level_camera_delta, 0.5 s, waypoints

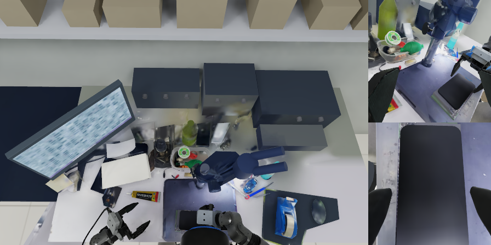R 80 1072 71, -62 78 2, 6 2 100, 81. L -142 933 85, 80 9 60, 59 -32 -74, 82. Camera 1129, 1 90 43, 100 -1 0

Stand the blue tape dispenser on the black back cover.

R606449516514534536501 L500500500500500500501
